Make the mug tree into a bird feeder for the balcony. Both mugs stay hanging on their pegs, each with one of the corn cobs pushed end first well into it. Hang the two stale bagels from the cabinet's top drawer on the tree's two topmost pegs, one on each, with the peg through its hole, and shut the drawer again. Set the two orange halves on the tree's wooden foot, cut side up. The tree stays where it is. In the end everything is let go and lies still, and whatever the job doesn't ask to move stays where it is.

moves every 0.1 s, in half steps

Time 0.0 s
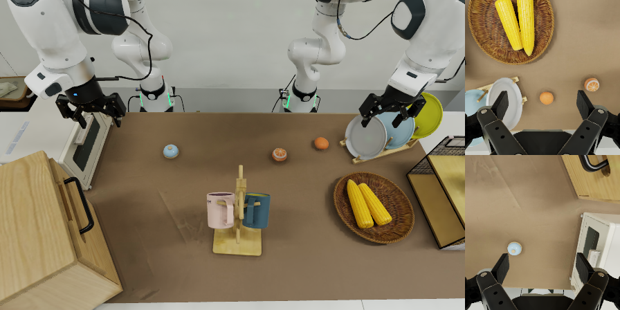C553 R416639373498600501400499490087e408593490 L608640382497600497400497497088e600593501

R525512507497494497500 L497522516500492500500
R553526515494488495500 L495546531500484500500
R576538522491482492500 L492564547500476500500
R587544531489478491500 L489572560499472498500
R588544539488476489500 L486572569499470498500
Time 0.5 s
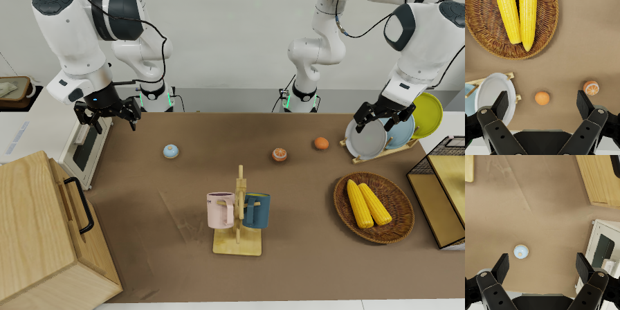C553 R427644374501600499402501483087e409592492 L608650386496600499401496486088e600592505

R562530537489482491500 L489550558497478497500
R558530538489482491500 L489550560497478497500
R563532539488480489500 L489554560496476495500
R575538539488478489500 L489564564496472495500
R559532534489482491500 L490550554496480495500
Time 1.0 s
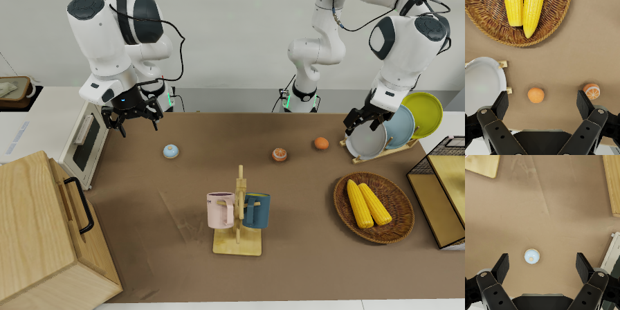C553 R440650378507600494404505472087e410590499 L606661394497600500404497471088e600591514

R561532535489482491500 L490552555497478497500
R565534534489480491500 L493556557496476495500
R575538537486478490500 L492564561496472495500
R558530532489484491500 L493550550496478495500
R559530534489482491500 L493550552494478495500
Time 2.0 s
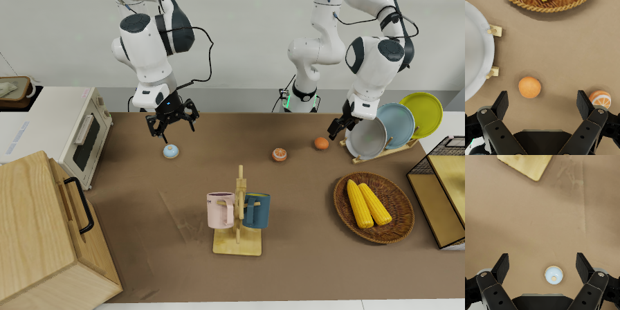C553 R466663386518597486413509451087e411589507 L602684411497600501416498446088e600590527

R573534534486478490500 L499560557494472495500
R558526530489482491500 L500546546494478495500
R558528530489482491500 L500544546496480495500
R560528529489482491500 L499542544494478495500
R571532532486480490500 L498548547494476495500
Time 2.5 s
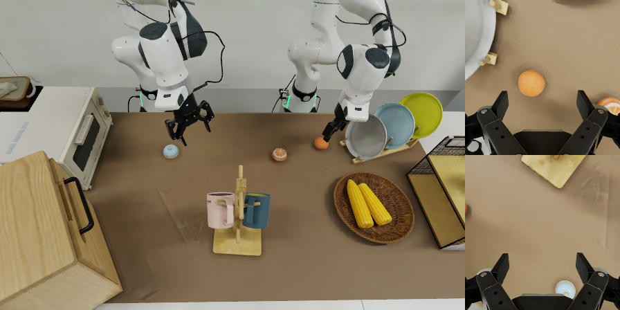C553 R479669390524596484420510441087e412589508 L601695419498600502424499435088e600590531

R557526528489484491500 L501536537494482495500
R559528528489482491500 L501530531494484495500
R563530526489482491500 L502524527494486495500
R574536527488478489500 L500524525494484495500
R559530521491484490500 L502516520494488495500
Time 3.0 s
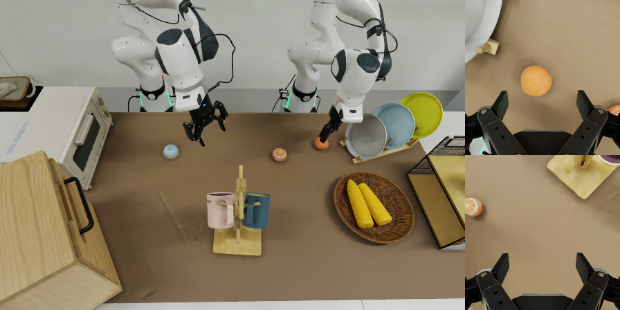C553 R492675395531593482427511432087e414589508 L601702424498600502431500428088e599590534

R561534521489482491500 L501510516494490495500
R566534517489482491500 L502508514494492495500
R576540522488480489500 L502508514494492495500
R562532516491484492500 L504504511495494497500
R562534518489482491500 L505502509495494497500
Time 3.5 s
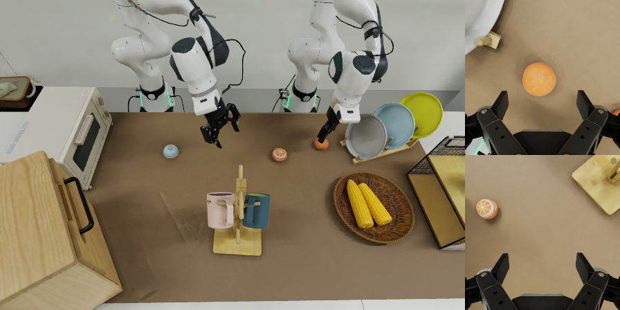C553 R504681399537591481435511424087e416589505 L600705427498600502433500426088e599591535

R568534516489482491500 L505502509495494497500
R577538520486480490500 L502504508495492497500
R560530517489484493500 L502502508495494497500
R562532518489482491500 L501498504494496495500
R566534517489482491500 L503494501494496495500
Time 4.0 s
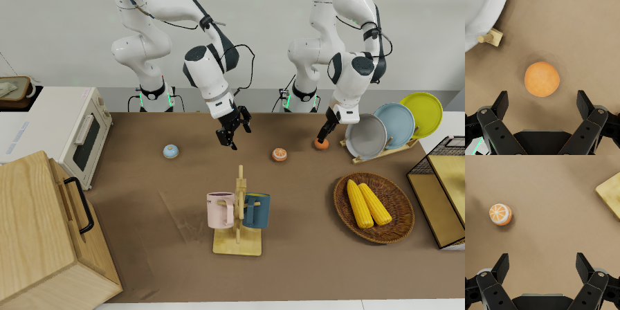C553 R517687402544588480444509417087e420591501 L600707428498600502435500424088e599591535

R577538520488480489500 L503492501495496497500
R561530514491484492500 L504492501495498497500
R565532513489484493500 L504492501495498497500
R571530511489482491500 L503492501
R586532513488480489500 L503494501
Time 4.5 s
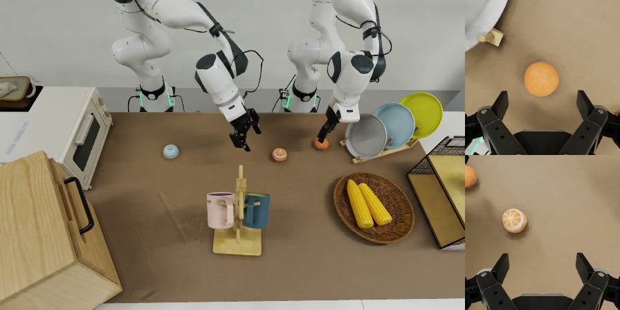C553 R528694407549585481454507411087e425593497 L600706428499600500436500423088e599591537

R572524509491484490500
R574528508491482490500
R577528505488482489500
R580528506488482489500
R573526504490484488500
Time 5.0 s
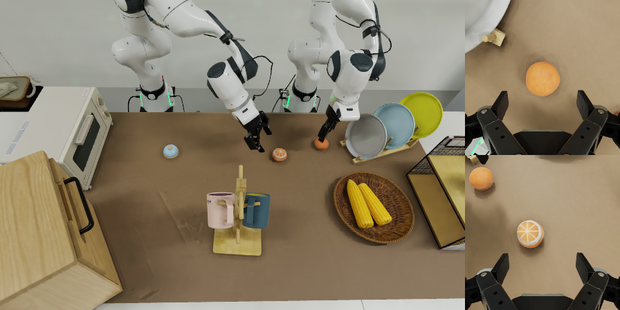C553 R541700411555582483464504407087e430597491 L601706428500600499436499423088e599591538

R564522503491486490500
R554516500491488492500
R547512496491490492500
R540508494494492494500
R534504494494494494500
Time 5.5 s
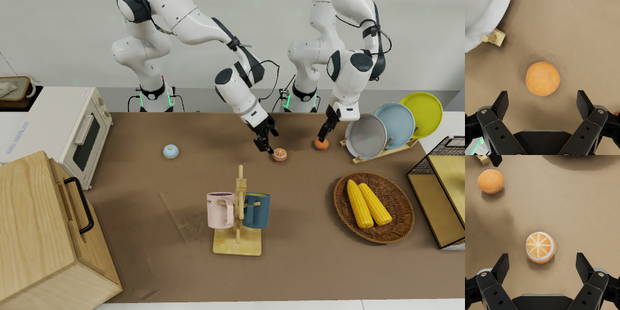C553 R549704413559579484471502404087e434600486 L601706428500600499436499423088e599591538

R529502493494494494500
R527502494494496494500
R526502496496496495500
R525504494496496495500
R521500493496496495500
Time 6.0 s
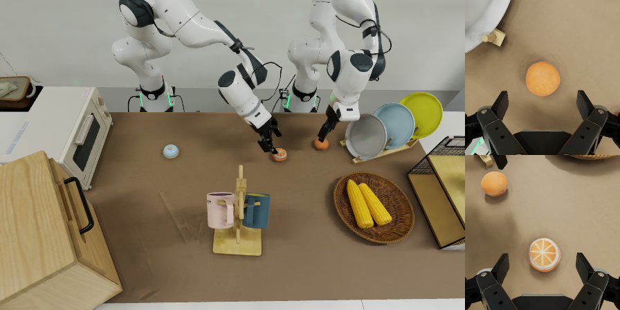C553 R552706414560578485474501404087e435602483 L601706429500600500436499423088e599591538

R516498491496498495500
R512496490
R507494489
R505494490
R505494490
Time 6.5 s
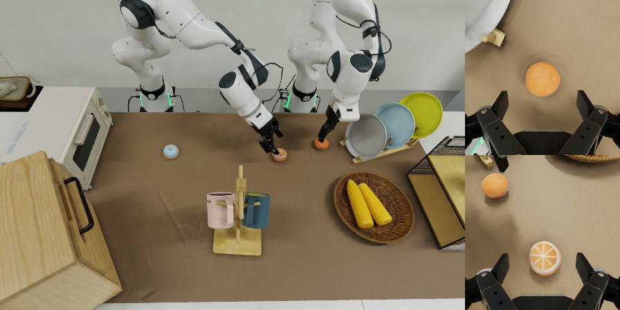C553 R554706414561578484474501403087e436603482 L601706428500600500436500423088e599591538

R504496492
R503498495
hold
hold
hold
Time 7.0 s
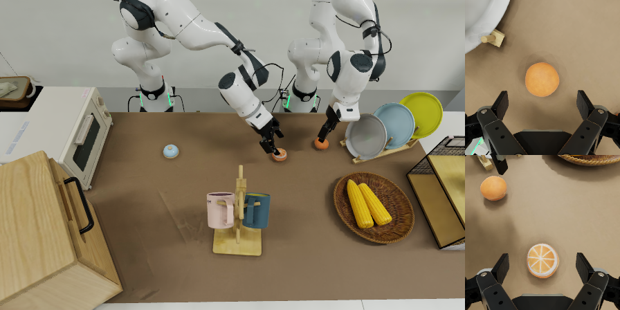C553 R554706413562577484474501403087e436603481 L601706428500600499436499423088e599591537

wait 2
R502522499 L499524503
R504540499 L499544503
R506546498 L499550503
R508550498 L497556505
R509544495 L497550505
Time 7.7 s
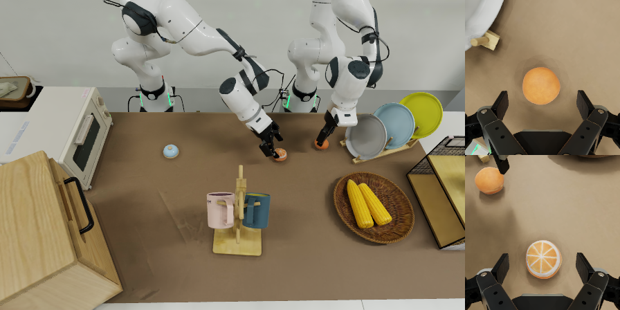C553 R555712413562577484474500403087e437606478 L601712428500600500436500423088e599590533

R509536495 L498544507
R509528495 L498536507
R508522498 L498530507
R506518498 L498526507
R506518498 L498524507
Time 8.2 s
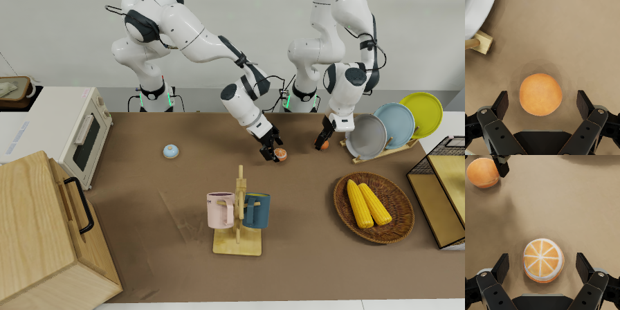C553 R556717412562577484474501403087e439609475 L601718427500600500436500423088e599590528

R506518498 L498524507
R506516498 L498522507
R504512499 L498518507
R502506499 L499512509
L499508509
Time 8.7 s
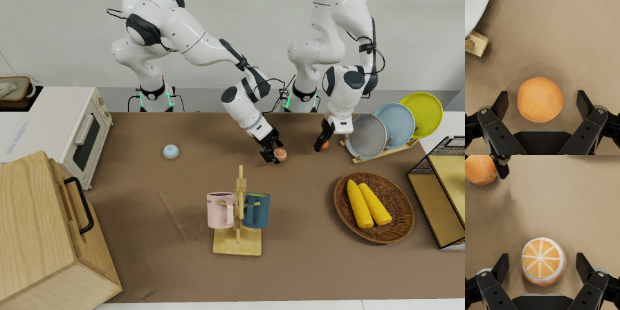C553 R556720412562577484474501403087e440611473 L601720427500600501436500423088e599590526

L499504509
L499504509
L499504509
L498502507
L498500507
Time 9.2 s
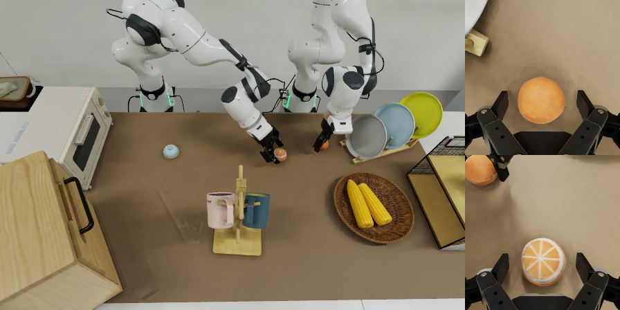C553 R556720412562577484474501403087e440611473 L601721428500600500436500423088e599590526

L499498504
L499496503
L499494503
L499494503
L499496503
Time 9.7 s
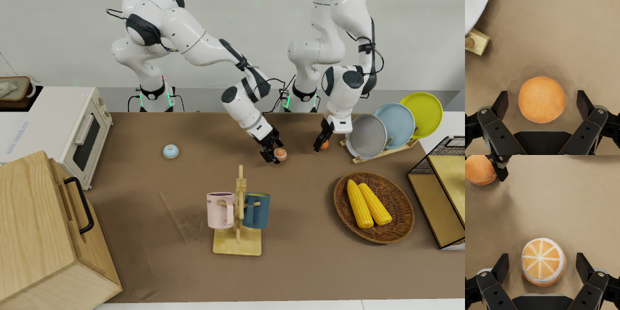C553 R556720412562577484474501403087e440611473 L601721428500600500436500423088e599590527

hold
hold
hold
hold
hold
R500502500498498501460 L499500498500500500460
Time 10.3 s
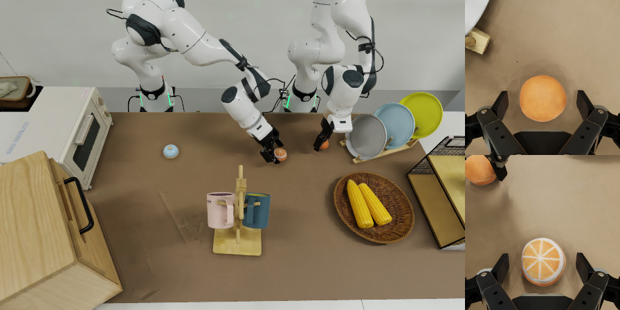C553 R556720412562577484474501403086e440611473 L601721428500600499436499423087e599590528

R500502500500498500460 L499500498500500500460
R500502500500500500460 L499500498500500500460
R500500500500500500460 L499500498500500500460
R500500500500500500460 L499500498500500500460
R500500500500500500460 L499500498500500500460
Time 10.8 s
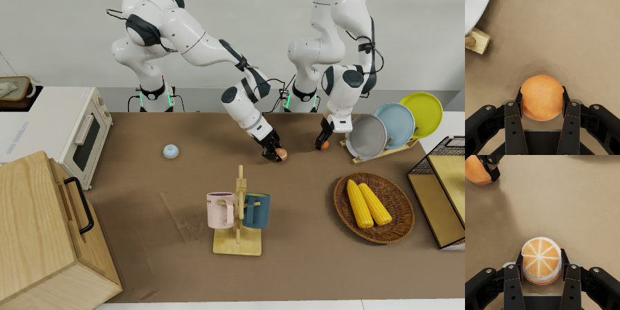C553 R556720412562577484475500403047e439611473 L601721428500600499436499423047e599590528

R500500500500500500460 L499500498500500500460
R500500500500500500460 L499500498500500500460
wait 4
R500470500 L499468498
R500440500 L499438498
R478428484500506500490 L491410497501500504490
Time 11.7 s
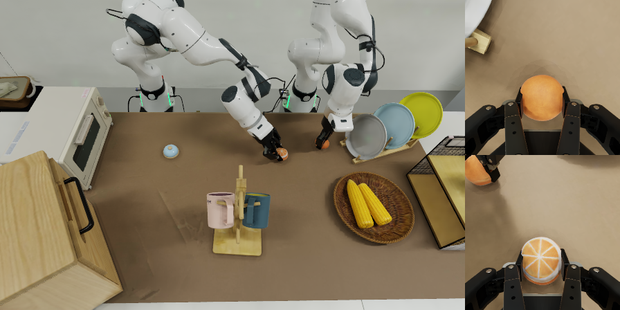C553 R557717411563576483475499403047e439610474 L600718428500600499436499423047e599590530

R456426472503510501490 L484394495499498511490
R432436465505514503490 L477390493498498515490
R436458478506512505490 L480422498500498513490
R426478477506514506490 L472436492498498520490
R419492475508516506490 L460446485498498526490
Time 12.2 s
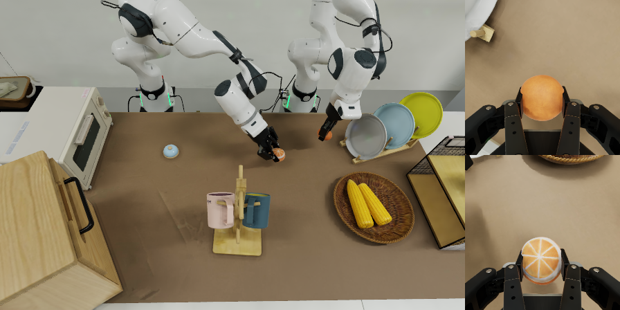C553 R550708402562575477468498405047e435606477 L597702425493600496438493422047e599591538

R408496468508518504490 L451446478498498532490
R423496476508516504490 L462456480498500528490
R421494475505516503490 L460456479498500528490
R423492474505516503490 L455456478497500530490
R415490468504518501490 L450452474496500535490
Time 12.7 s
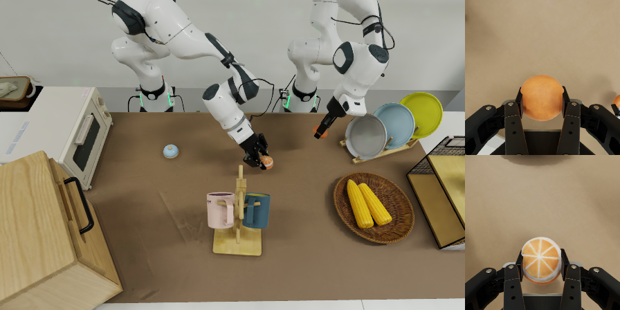C553 R538709393559576473459499409047e431604476 L588694421475597493442479421047e601591539

R428490477503514501490 L462460478498500528490
R427490475503516501490 L461460477498500528490
R425490473503516501490 L456458474497498530490
R418490465503518501490 L449454470496498535490
R431490475501516502490 L461464475498500526490
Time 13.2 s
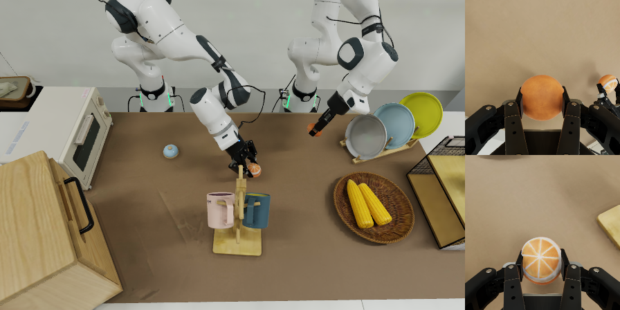C553 R526709384556576468450500413047e427603475 L580686417458590488449466421047e604591539

R428490472501516502490 L462464472498500526490
R423492470501518502490 L459460469496500528490
R414492460501520502490 L451456465496500535490
R426490471501516502490 L463468470498500526490
R425490469501518502490 L463468468498500526490
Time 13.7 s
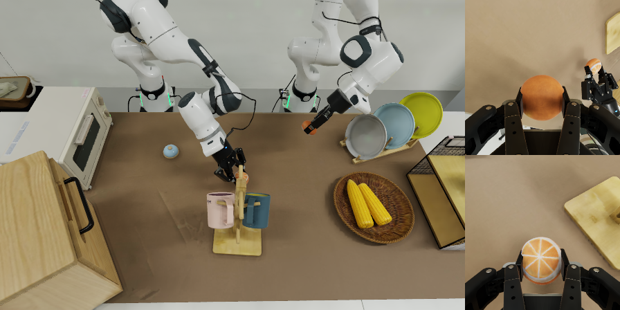C553 R514709375553577463443500418047e424603474 L572679413444581484457455421047e605591538

R423490468501518502490 L458464465496500528490
R417490461502520499490 L452456461496500533490
R431490473502518499490 L465466467498500526490
R429490468502518499490 L465466467496500526490
R428490464502518499490 L459462465495500531490
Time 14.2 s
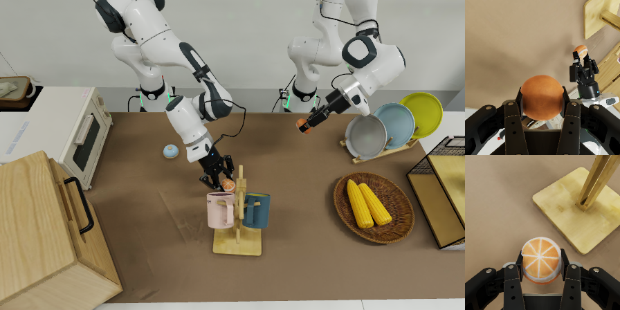C553 R502710367549577458435500424047e421603473 L564672408431570481468446422047e606591535

R423490455502522499490 L452458461494500533490
R439488465502518499490 L465468467496500526490
R466494452502516499490 L461466464496500526490
R493498437501514497490 L456460459495500531490
R508506424501514497490 L453456456494498533490
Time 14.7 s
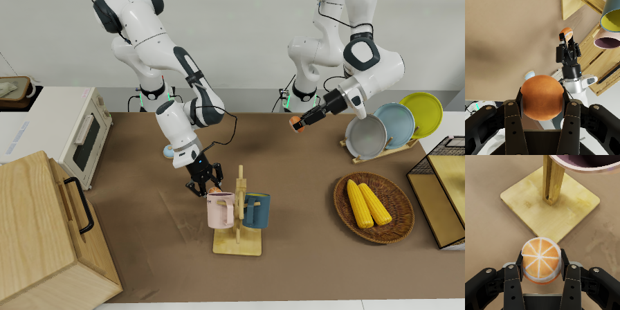C553 R492710357544577453428498430047e421604471 L555664403419554477480439423047e607591532

R533518425503510497490 L450454453492498536490
R545526431504506499490 L450454455492498534490
R552526440 L455458457493498532490
R546520452 L465468463495500525490
R535514464 L473474467494500521490
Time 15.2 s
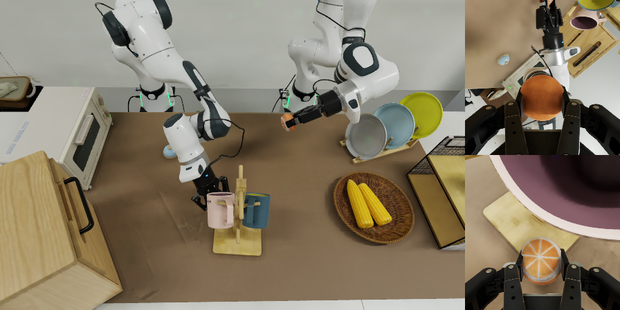C553 R498714347543577452427498432047e427611465 L546656398411537473495434425047e606590528

R524508476 L480478469495500516490
R515504483 L483482472494500514490
R513502488 L483484474496500514490
R512500490 L486486475495500512490
R512500492 L486488477495500512490
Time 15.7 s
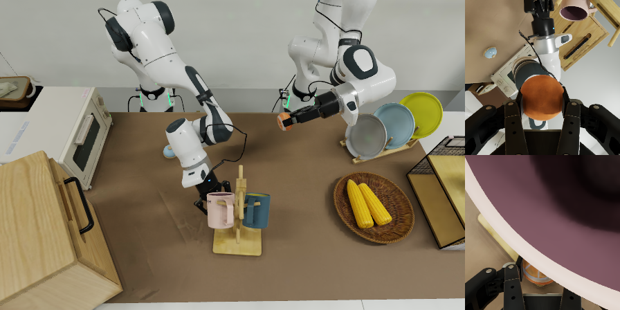C553 R500716344543576452426498432047e429614462 L543652395408528472501432427047e605590525

R513502494 L486490477495500510490
R511502494 L489490478497500509490
R510502497 L491494480496500508490
R508500498 L497496482497500505490
R508498498 L499498484
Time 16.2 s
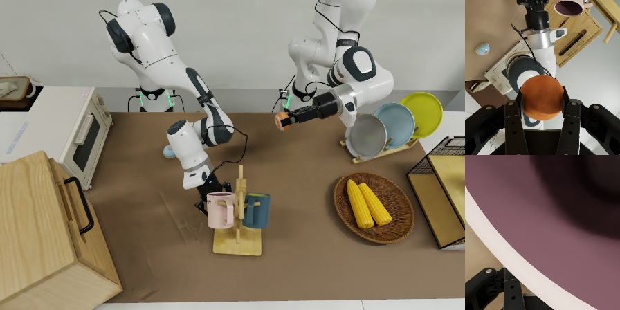C553 R501717344543576452426498432047e429615462 L541651394407525471504432427047e605590524

R506496500 L500500485
R506496500 L500500485
R506496500 L500500485
R504496501 L500502487
L500502492
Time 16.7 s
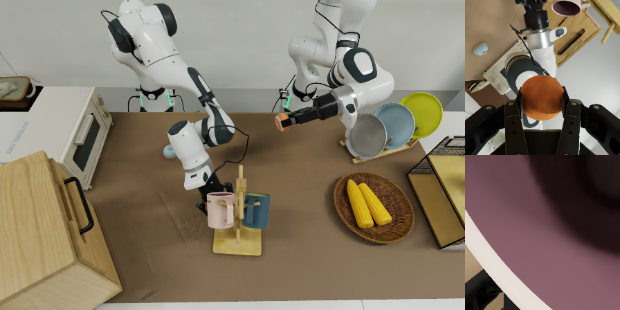C553 R502716343543577453426500433047e430616462 L541650393407523471505431428047e605590523

L501502496
hold
hold
hold
hold
R499500503500500500526
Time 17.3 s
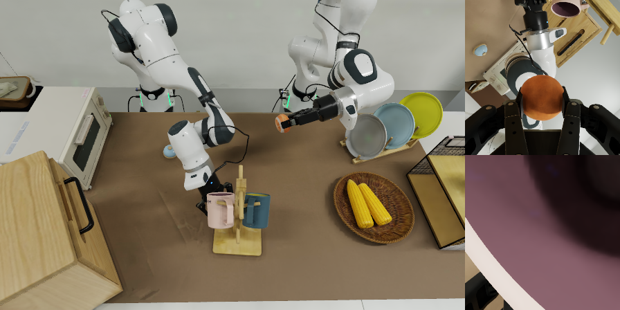C553 R502716343543577453426500433047e431616462 L541651392407523471505431428047e604590522

R499500503500500500526
R499500503500500500526
R499500503500500500519
R499500503500500500507
hold
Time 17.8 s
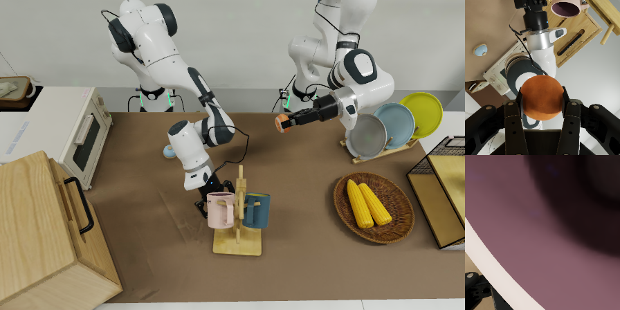C553 R502716343543577453426500433072e430615463 L541651392407523471505431428047e604590522

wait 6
R481484521
R466468538
R448452556
R438442570
R443448566
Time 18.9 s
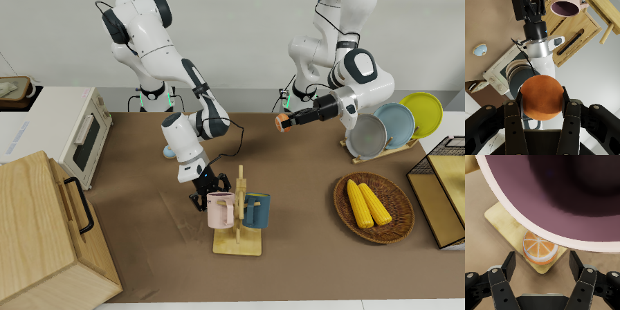C553 R496711349543577453426501433072e426609467 L541650392407523471505431428047e604590522

R441450571
R439454574
R445462565
R443456566499500498500
R444450568501502496500
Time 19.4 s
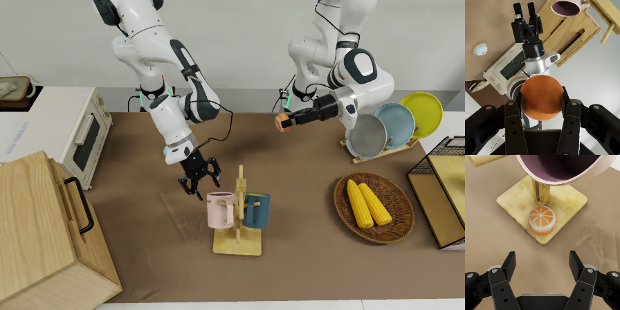C553 R487704359543577454425502433072e419600477 L541651393407523471505431428047e604590522

R450452562503500495500
R458442566508502487500 L480500496499500509490
R467432567516504478500 L458498494497498518490
R476438556515504481500 L456500495497498518490
R486432548516504476500 L436506491495498523490
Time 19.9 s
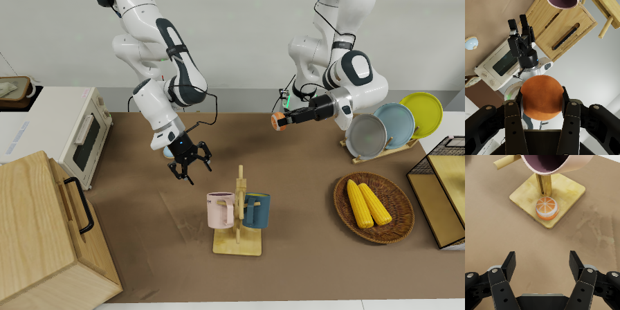C553 R480694369549576459424514436072e415593490 L537649393406515470512431429047e604590521

R495432545518504471500 L421508487493498530490
R501442537516504472500 L424510484494498527490
R505436536514502464500 L415516483493496530490
R511432536514502458500 L410512480491496532490
R508446527508500466500 L431512482493496523490
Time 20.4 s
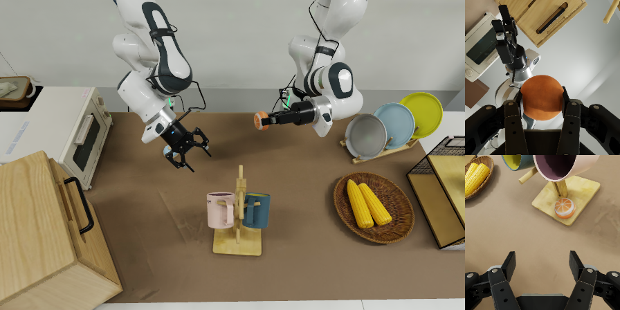C553 R482685377564569467428537441072e413590499 L523648392406494467528432432047e600591515

R510442524505498463500 L438514482495498518490
R516438524503496457500 L446510481495498518490
R521434527500494448500 L452506481495498516490
R522432524497492444500 L455510483494498514490
R522434524495492443500 L462512485495498510490
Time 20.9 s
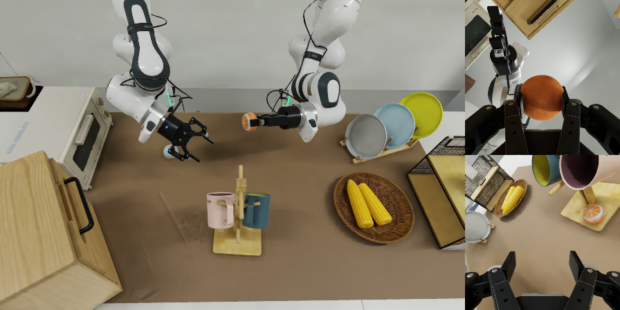C553 R486675383582549472445559441072e412589503 L515648391408482466537434434047e596591510

R524434522493492444500 L466510485497498509490
R525436519491492444500 L474508485
R524438518489492445500 L481508487
R524440516488494443500 L485508486
R524442511488494443500 L488508487
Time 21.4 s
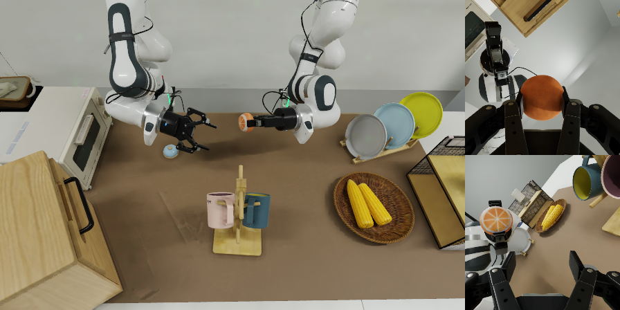C553 R492665390596517479473573437072e411589502 L513649391408479466539435435047e595592508

R523446507488494443500 L486508488
R522450504488494443500 L486508488
R531450499489496445500 L488508487
R538450494491498444500 L490506488
R555456483492500461500 L495504491
